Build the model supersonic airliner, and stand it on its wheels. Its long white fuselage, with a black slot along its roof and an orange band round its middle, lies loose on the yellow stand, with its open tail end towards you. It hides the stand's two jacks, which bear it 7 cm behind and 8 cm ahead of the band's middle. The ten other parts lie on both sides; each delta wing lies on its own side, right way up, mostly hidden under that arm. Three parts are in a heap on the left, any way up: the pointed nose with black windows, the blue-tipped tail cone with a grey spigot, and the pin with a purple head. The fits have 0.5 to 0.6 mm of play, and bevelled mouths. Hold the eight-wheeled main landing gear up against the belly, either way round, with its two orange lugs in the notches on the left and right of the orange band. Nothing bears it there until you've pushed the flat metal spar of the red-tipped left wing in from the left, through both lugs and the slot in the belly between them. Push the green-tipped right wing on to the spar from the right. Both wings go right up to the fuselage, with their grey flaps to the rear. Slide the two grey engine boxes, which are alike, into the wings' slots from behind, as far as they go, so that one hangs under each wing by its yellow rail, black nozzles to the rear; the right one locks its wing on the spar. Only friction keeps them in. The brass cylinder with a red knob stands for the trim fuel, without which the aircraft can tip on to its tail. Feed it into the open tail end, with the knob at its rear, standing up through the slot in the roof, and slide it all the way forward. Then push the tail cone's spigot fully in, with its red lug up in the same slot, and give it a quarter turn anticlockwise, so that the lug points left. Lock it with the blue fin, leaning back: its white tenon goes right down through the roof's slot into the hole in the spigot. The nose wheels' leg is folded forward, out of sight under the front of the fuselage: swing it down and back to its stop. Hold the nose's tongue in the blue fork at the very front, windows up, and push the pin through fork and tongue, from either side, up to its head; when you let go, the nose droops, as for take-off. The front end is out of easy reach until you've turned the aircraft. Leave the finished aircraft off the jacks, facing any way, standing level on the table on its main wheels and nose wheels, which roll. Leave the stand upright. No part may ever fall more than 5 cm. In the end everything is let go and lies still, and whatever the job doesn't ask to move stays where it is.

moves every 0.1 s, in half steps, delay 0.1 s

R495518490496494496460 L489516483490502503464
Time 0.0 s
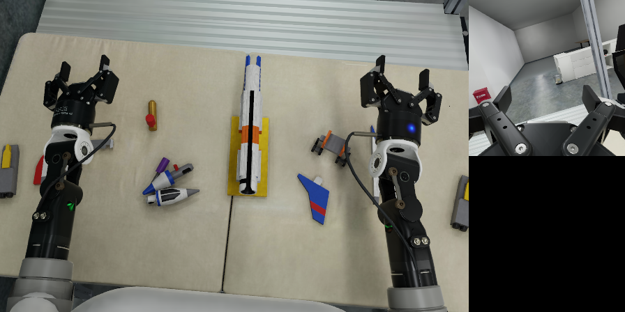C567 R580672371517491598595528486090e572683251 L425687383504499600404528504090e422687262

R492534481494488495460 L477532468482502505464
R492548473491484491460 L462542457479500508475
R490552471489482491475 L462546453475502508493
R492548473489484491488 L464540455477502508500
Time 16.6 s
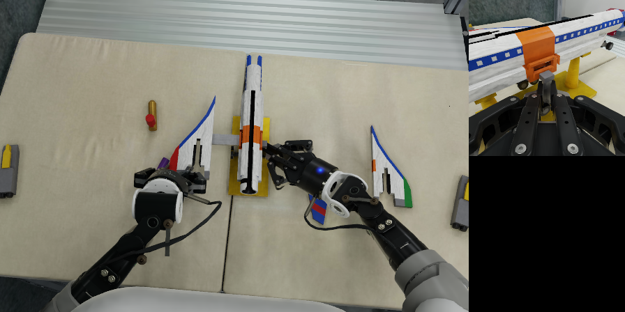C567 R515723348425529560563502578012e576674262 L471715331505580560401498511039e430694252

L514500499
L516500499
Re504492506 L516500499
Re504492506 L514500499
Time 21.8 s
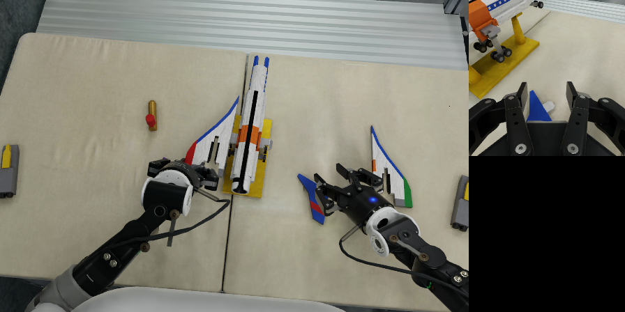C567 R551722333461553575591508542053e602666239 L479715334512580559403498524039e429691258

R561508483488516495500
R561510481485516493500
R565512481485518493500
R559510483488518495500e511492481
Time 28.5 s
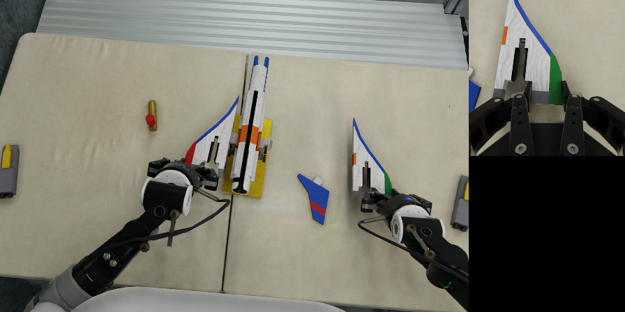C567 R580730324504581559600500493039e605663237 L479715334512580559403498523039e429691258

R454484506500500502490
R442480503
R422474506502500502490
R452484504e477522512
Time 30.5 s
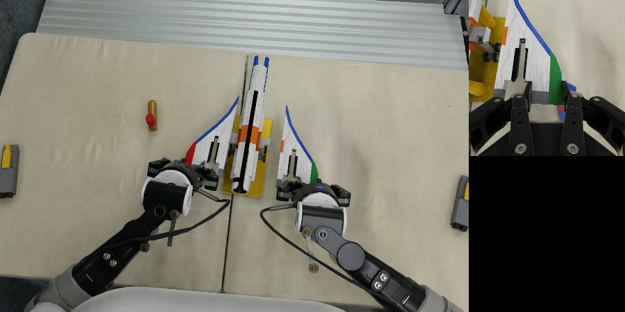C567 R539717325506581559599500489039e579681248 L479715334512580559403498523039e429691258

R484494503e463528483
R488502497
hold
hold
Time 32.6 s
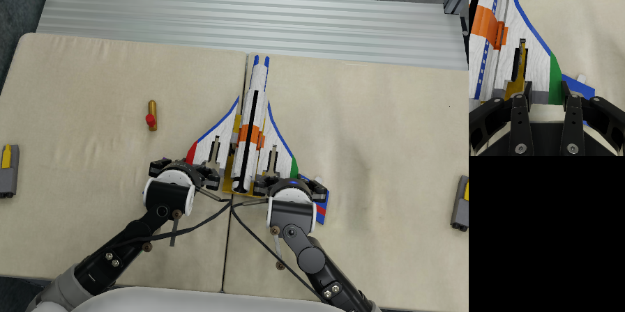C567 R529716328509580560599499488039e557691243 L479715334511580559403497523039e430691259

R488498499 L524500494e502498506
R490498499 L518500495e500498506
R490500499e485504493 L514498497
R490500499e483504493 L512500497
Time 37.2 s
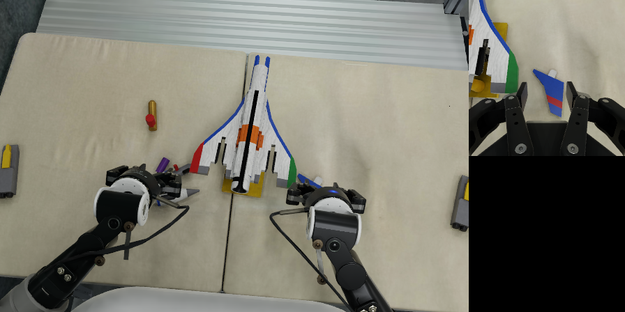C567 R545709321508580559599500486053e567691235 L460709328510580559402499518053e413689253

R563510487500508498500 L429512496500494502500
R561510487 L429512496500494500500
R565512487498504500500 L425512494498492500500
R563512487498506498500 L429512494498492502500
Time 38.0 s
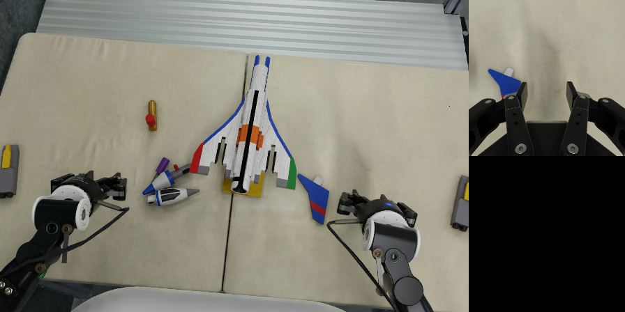C567 R569713316512580558598501479053e581687224 L433713327505580560400500510053e397685241

R565514487 L425516494500492500500
R563514487500506498500 L429516492498494502500
R563516485500506498500 L429516492498492502500
R565516485498506500500 L427516494498492502500
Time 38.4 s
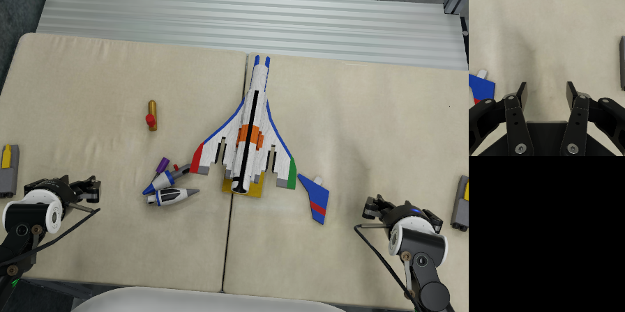C567 R582716314514580558597501475053e586685219 L419716326503580560400500505053e392682235

R565516485498506500500 L431516494498494502500
R561514487500506498500 L431516494500494500500
R565518487498506498500 L427518494498492500500
R561516487498506500500 L429518492498492502500
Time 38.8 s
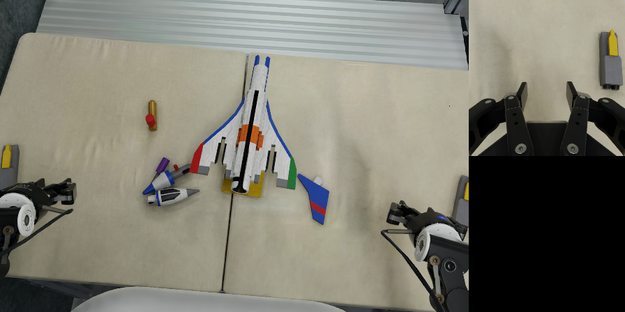C567 R594719312516580557596501472053e589682215 L405719325501580560400501501053e388679230

R563516487500506500500 L429514494500494502500
R563518487500506500500 L427518492498492500500
R561518485498506498500 L429518494498492500500
R557518487498506498500 L435518495498494500500
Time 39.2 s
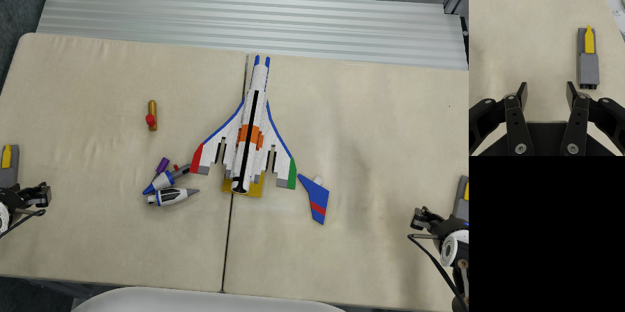C567 R607723309518581556595501468053e592680213 L391723324498581559400501496053e385677227

R553516490 L439516495500494502500
R545514490500504500500 L448514496
R537512491 L457512495498496500500
R524508494 L472506498
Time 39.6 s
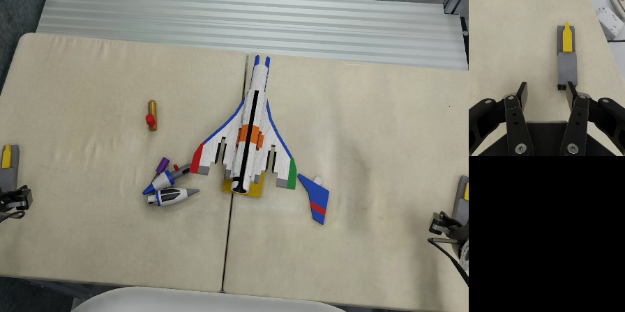C567 R616726308520581556594501466053e594679212 L381726323496581559400500493053e383675226

R520504496500502500500 L476504500
R520506496 L478504500500498500500
R520506496500504500500 L478504500
R516504497 L482504499500498500500
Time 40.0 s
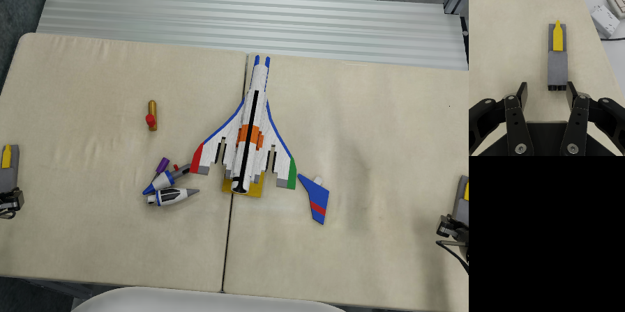C567 R620727307520581555594501465053e594678212 L376728322495581558400501491053e383675226

R514502499 L482502501
R514502499 L482502501502498502500
R516502499 L482500501
R512502499 L486502499
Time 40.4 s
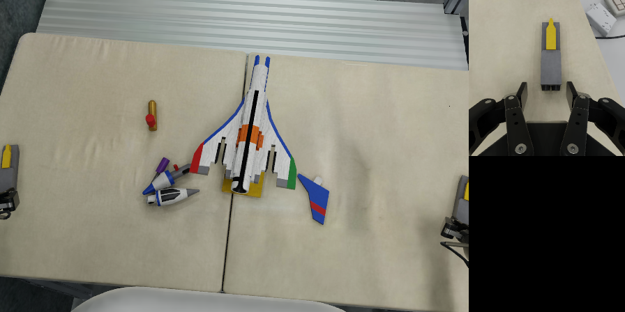C567 R622729306520581555593501464053e595678212 L373729323495581559400500490053e382674226

R508500499 L492500499
R504498502 L496500500
R504498502
hold
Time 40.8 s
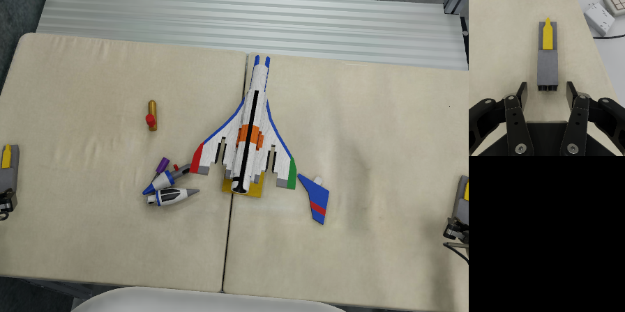C567 R624729306521581555593501464053e595678212 L372729322494581559401500490053e382674226

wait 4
R502510506 L498508506500498500500
R503520510 L497518512
R501530516 L499528518
R504536520500502500500 L502534520
R503532518 L502530520
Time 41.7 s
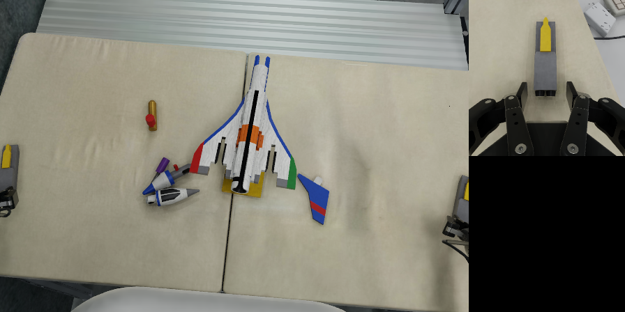C567 R625733308521581555593500463053e594679215 L371733325493581559401500489053e384676229

R499528516 L503526518
R499518510 L503518512
R499512508 L503514508
R498508504 L502508504
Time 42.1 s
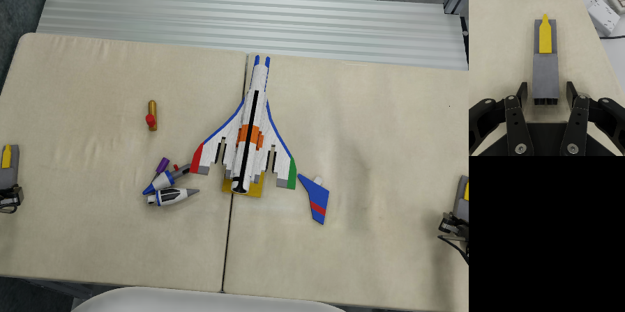C567 R626738311522581555593501462053e593680219 L371738328493581559401500489053e386677233

R496504500 L504502502
R496504498498498500460 L504502500500498498460
R496502500498498500460 L502502500500498498460
R498502498498500500460 L502502500500500500460
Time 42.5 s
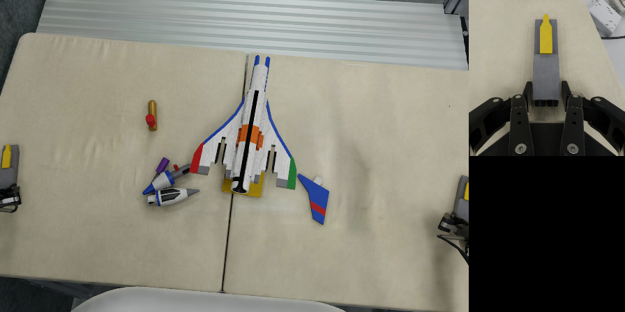C567 R626738311521581555593501463037e593680220 L371738328493581559401500488037e386677234

R498502500500500500467 L502500500500500500467
R498502500500500500467 L502500500500500500467
R500502500500500500467 L502502500500500500467
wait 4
R496486498 L502488498
R494472498 L504476498
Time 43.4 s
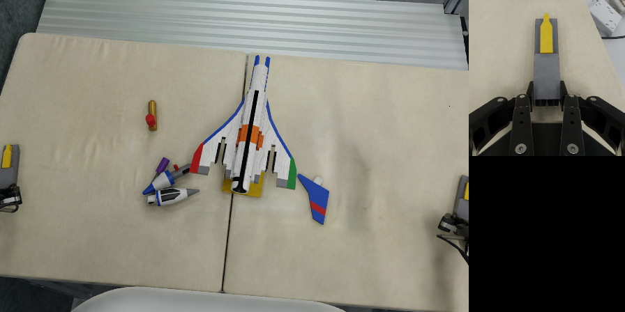C567 R626738311521581555593501463034e593680220 L371738328493581559401500488034e386678234

R472464498502498498490 L516472497
R452464496 L526472496500504500490
R433478493500496500490 L538480493
R429490494 L538484493500504500490
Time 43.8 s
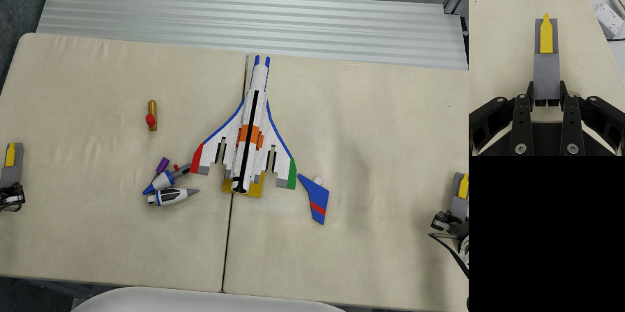C567 R618732311521581555593500464034e592680216 L376733327494581558401501490034e386677231

R429494494502496500490 L540488493
R429494494502494502490 L546492492500504500490
R429496492 L553496490502506500490
R431494494500496500490 L553498490
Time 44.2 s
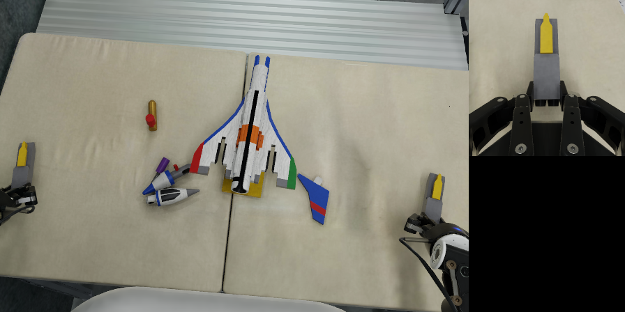C567 R604730309519581556594500467034e588683213 L384730326496581559400500492034e387679229

R429494494 L553498488500504500490
R429492494502496500490 L555496490500506500490
R427494494502494502490 L553496490500506500490
R429494494 L554496492500506500490
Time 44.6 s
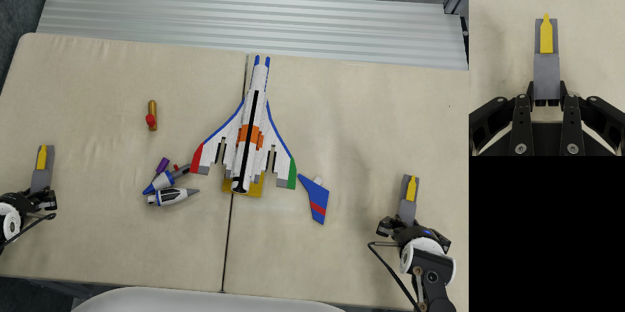C567 R589729308518581557595500470034e583686211 L395730324497581559400500495034e389681227

R429492496500496500490 L555496492
R427492496 L555496492500506498490
R429492496502496502490 L555494492500506498490
R427492496502494502490 L554494492502504500490
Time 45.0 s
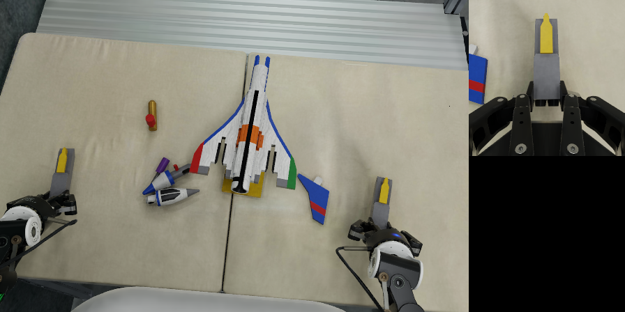C567 R574729306516581557596500472034e578689211 L406729322500581559400500499034e392683226

R429492496 L555494492502506500490
R428490498502496502490 L555494492
R428490498 L556492494500506500490
R429492496502496500490 L556494494502506498490
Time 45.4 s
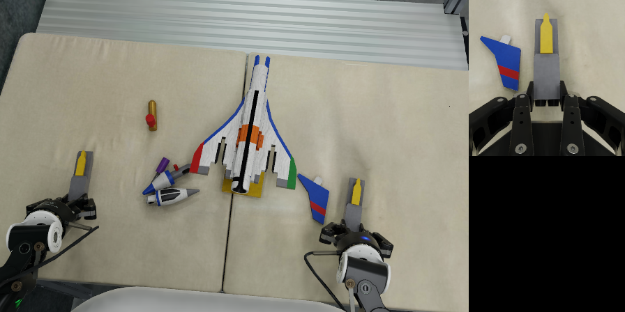C567 R560728305515580557597500475034e572691212 L417728320501581559400500502034e395685226

R427490496502494500490 L554494494502504498490
R428490498 L555494492500504500490
R428490498500496502490 L556492494502506500490
R427492496 L556492494502506498490
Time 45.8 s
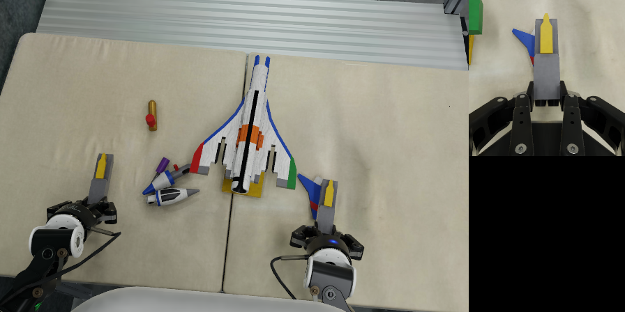C567 R545726304513580558598499479034e564694213 L428727318503581559400500505034e399688227

R429492496502496502490e440510497 L555494492500506498490
R429492496e437508495 L556494494
R427496494500498502490 L559492491502506500490
R426494498500496502490 L567490491502506500490
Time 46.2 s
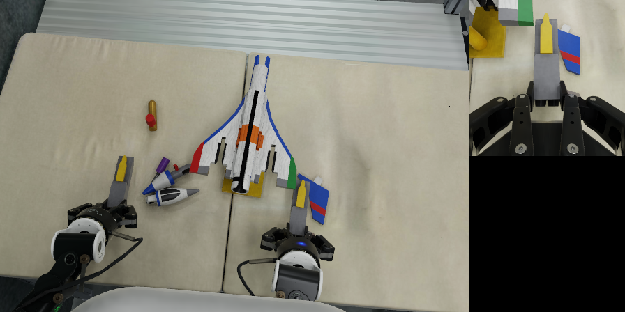C567 R531725303512580559598499481034e553696214 L439727316505580559400500509034e404690229

R444494501 L554494494
R454494506 L556492494502506498490
R454494506 L561492491500506500490
R462492505 L552494492500506498490
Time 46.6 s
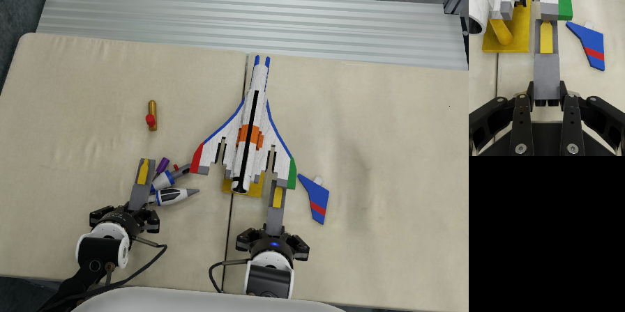C567 R519724303511580559599500483034e545696216 L451726314507580559401500512034e409693230

R484496503e497500512 L524494500e512504503
R492492505 L524496498
R496492504e509500513 L520496498e514504503
R494490502 L528498496500504500490
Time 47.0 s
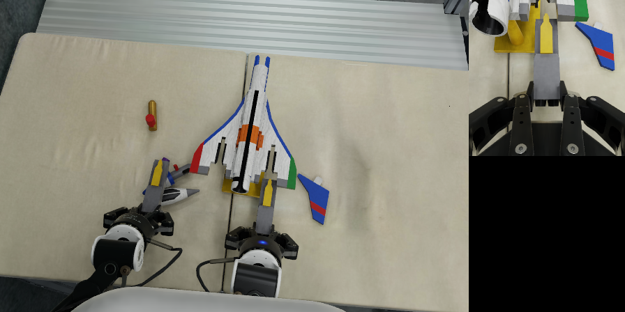C567 R515723303510580559599500483034e543696218 L457725313509580559401500514034e414694231

R496490502 L528496496
R496492504e503500508 L522498498e514504501
R496492504 L518498499
R500494502 L510498499
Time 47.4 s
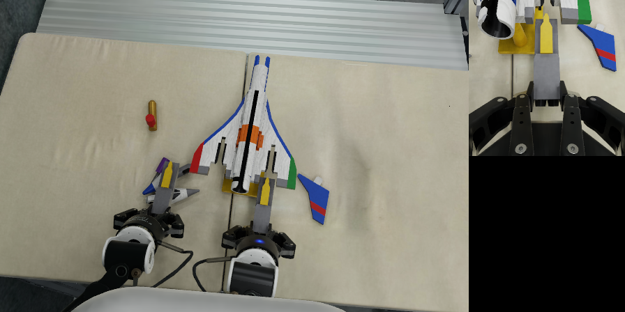C567 R514722303510580559599500483034e543696219 L462724312509580559401500515034e417695232

R500494502 L514498499500502498490
R500492502 L514498499
R500492502 L518498497
R500492502 L516498499502502500490
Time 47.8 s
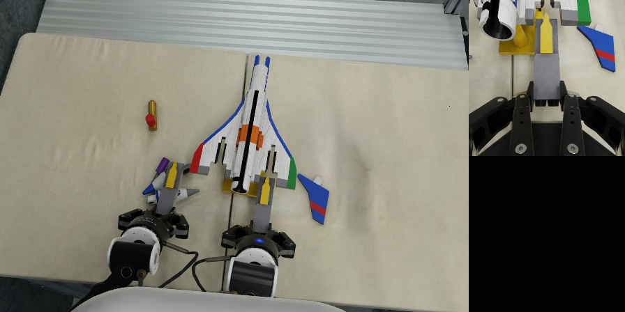C567 R514721303510580559598500483034e543696220 L465724312510580559401501516034e419696232

R500492502 L516498499
R500492502 L514498499
R500492502 L512498499
R500494502 L504498500
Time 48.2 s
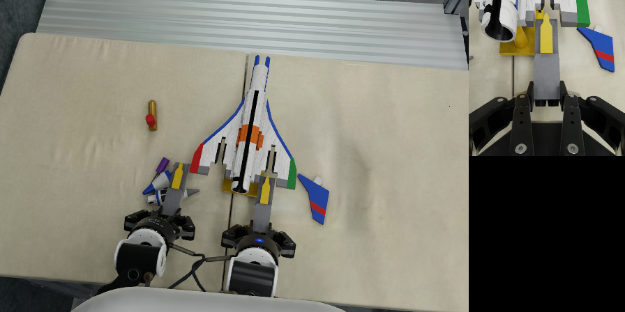C567 R514721303510580559598500483034e543696220 L467724311510580559401501516034e420696232

R500496504
R500496502
R502498502
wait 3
R502498504
R505496508
R503496512
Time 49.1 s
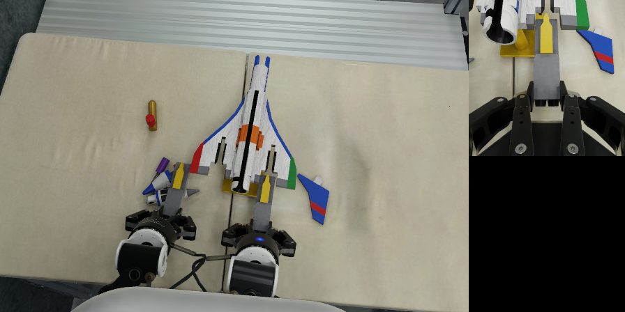C567 R514720304510580559599500483034e542696221 L468724311510580560401501517034e421696233

R503498514e484500499
R503500512e482500495
R501502508
R501502510
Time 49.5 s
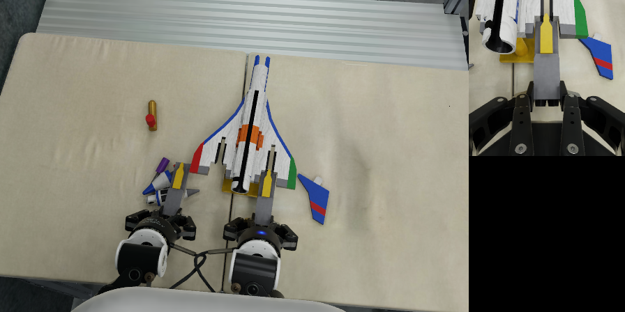C567 R515719307510580559599500483034e541696221 L468724311510580560401501517034e421696233

R501500512
R501500512
R501500514
R501500512
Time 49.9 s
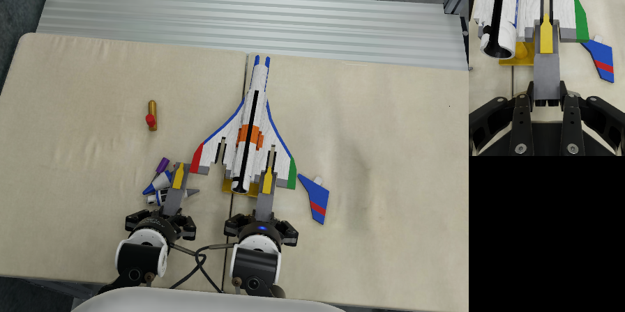C567 R515719309510580559599500483034e540696223 L468724311510580560401501517034e421696233

R501498514
R501500514
R501500512
R501500512
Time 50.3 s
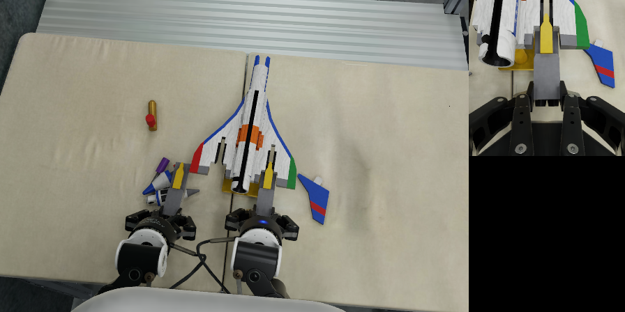C567 R515719311510580559598500483034e540696225 L468724311510580560401501517034e421696233

R501498514
R501498514
R501500514
R501500514
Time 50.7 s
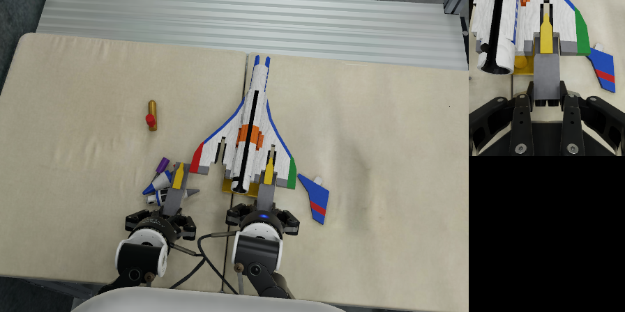C567 R516719314510580559598500483034e540695227 L468724311510580560401501517034e421696233

R501498512
R501498512e511498517
R501500514e512498519
R501500512
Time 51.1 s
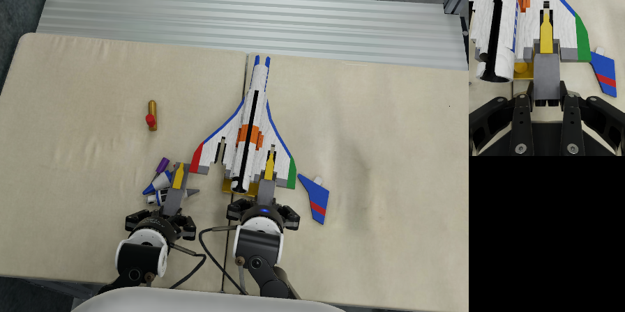C567 R516719316510580559598500483034e541695230 L468724311510580560401501517034e421696233

R501500512
R501500514
R501498512
R501498512
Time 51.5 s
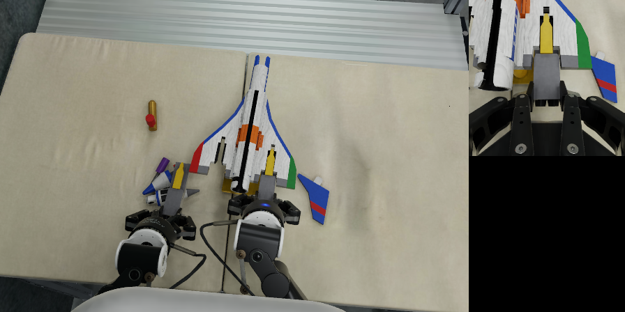C567 R517719319510580559598500483034e542695233 L468724311510580560401501517034e421696233

R501500512
R501500512
R501500510
R498500506
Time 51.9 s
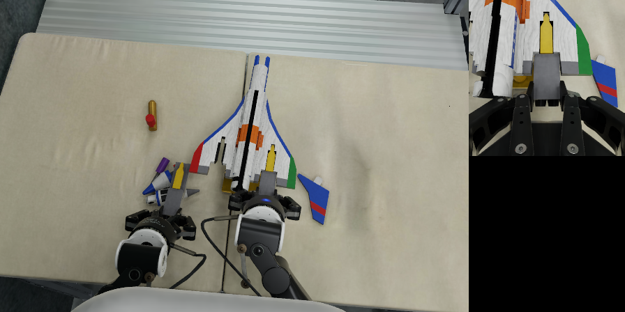C567 R517719321510580559598500483034e542694234 L468724311510580560401501517034e421696233

R498498504
Re509498507
Re508500505
hold
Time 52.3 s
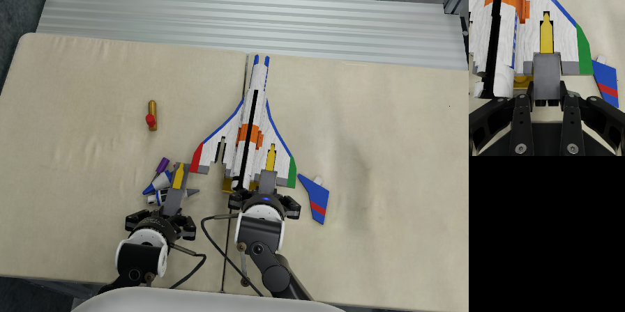C567 R517719321510580559598500482034e542694235 L468724311510580560401501517034e421696233

hold
hold
R500498502502500500514 L518500497
R500498502502500500510 L535500491
R500500500502500500507 L551500488
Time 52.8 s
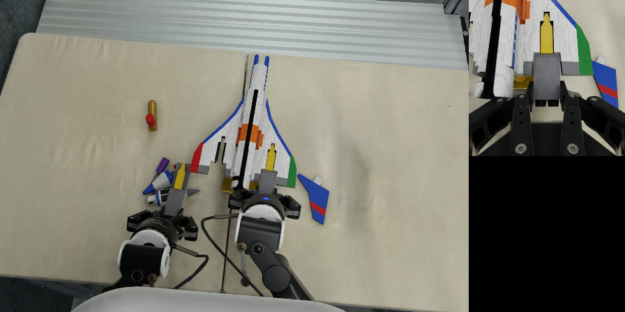C567 R517719321510580559598500483038e543694235 L470724311510580560401500517034e422696233

R500500500e502500502 L534500493e528504500
L536500493500498498490e536506497
Re500500502 L524500496e518502505
Re500500500 L516500497e497498516
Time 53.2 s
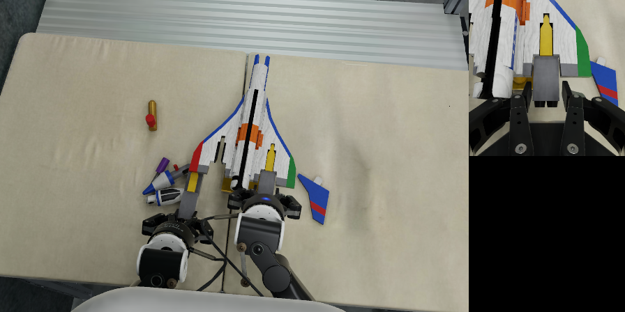C567 R517719321510580560598500483042e543694235 L477724309510579560401500516034e428697233

R500492496 L520498498
R500492496e500500502 L518498499e507500513
Re500500502 L514498499e495498518
R500492496 L522498498
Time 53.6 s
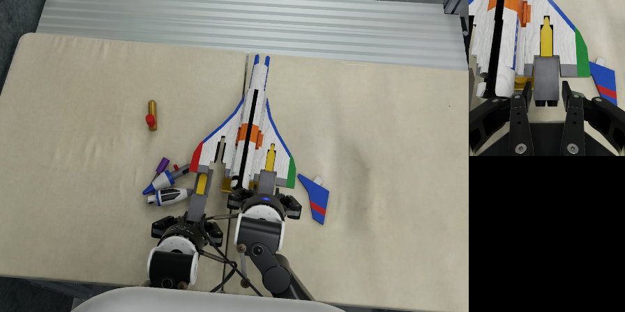C567 R517718321510579560598501483042e543694235 L480723308510580560401501516034e429697235

R500492496e500500502 L520500498e507498515
R507482493 L526494496
R507488493e504500500 L512494501e503498516
R504496500e500500500 L508496499e496496520
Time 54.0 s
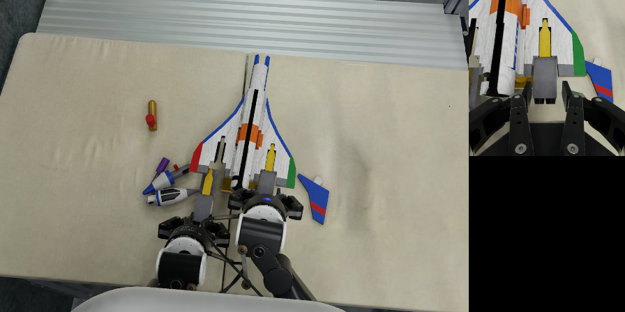C567 R517715320510579560598501483042e543694236 L484723308510580560401501516034e430697239

R510488495 L514496499
R523480492 L516492501
R532482493 L516490501
R520492496e508500497 L506492502e501498512
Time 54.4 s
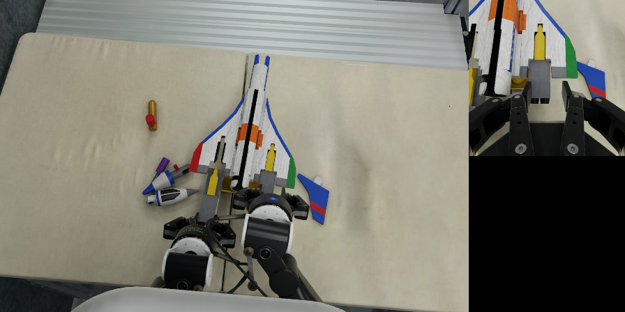C567 R520712319510579560598501483042e545694235 L486722307510580560401500516034e431696241

R516496497 L506494500
R518494495 L504494502
R514498497 L504496500
R512500497 L504494500
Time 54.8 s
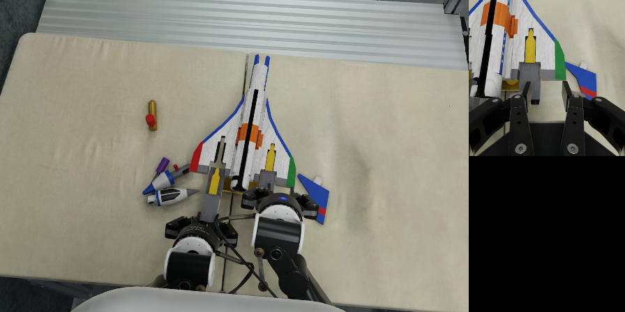C567 R523710319510579560598501483042e547694235 L487721307510580560401500516034e431696243

R514498497 L502494500
R516498497 L502494502
R516498497 L502494502
R516498497 L502492502
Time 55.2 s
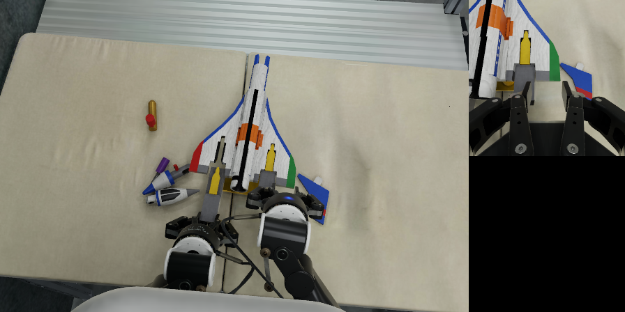C567 R526709319510579560598501483042e549694235 L487720307510580559401500516034e431696243

R514498497 L502494502
R508500497 L502496502
R504502498
R502504498
